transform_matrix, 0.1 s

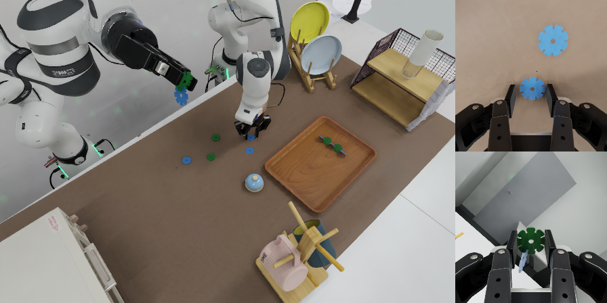R 565 -203 635, 100 6 6, 0 -67 74, 32. L 399 151 13, 0 0 -100, -44 -90 0, 43. Camera 877 -376 957, -42 36 -83, 65 76 -1
right matrix: -0.085 -0.003 0.996 0.565 0.738 -0.672 0.061 -0.203 0.670 0.740 0.060 0.635; gripper: 0.032
left matrix: 0.897 -0.441 -0.002 0.399 -0.441 -0.897 -0.004 0.151 0.001 0.005 -1.000 0.013; gripper: 0.043

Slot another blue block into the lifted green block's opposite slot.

right matrix: -0.085 -0.004 0.996 0.565 0.738 -0.672 0.061 -0.204 0.669 0.741 0.060 0.636; gripper: 0.000
left matrix: 0.896 -0.445 0.000 0.401 -0.445 -0.896 -0.003 0.149 0.001 0.003 -1.000 0.009; gripper: 0.042
